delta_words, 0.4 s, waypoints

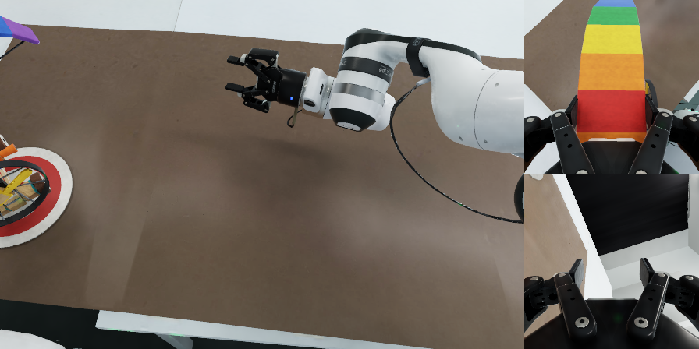R -73 672 633, -96 -3 28, 12 -95 28, 64. L -576 433 457, 42 86 28, 61 -3 -79, 75. Camera 859, -1 87 49, 100 1 0

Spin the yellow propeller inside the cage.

R right 0 tipaway 0 open 1 L left 6 down 26 near 7 tipaway 1 cw 2 close 40
